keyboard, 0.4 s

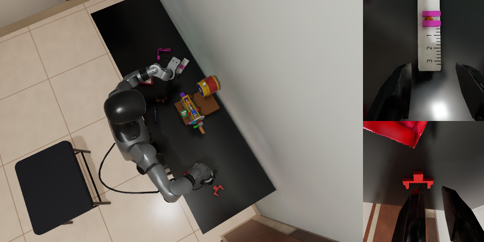R 151 1197 34, 37 91 -21, 58 -5 82, 20. L -40 1207 632, 29 83 47, 85 0 -53, 49. Camera 1257, 0 96 28, 100 0 0

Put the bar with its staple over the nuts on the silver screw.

R> d3 f2 s6 k1 e2 L> d1 f1 s1
